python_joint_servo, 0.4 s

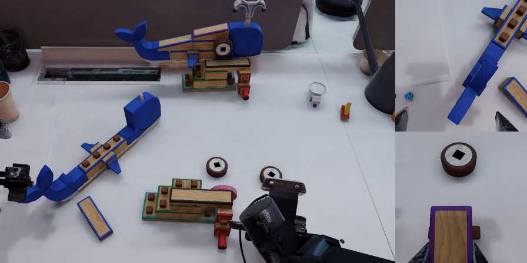R joints 40 87 39 -5 34 38, 322 -154 57, 71 -11 -69, -15 -99 -1, 31. L joints 13 73 60 -41 9 14, 338 347 167, 57 -4 -82, -7 -100 0, 72. Camera 6 2 707, 64 0 -77, 1 -100 1
right.servo_j([0.694, 1.526, 0.676, -0.088, 0.599, 0.664])
right.gripper.move(0.031)
left.servo_j([0.223, 1.272, 1.050, -0.708, 0.162, 0.240])
left.gripper.move(0.072)

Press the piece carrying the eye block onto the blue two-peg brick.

right.servo_j([0.688, 1.575, 0.648, -0.123, 0.549, 0.656])
right.gripper.move(0.018)
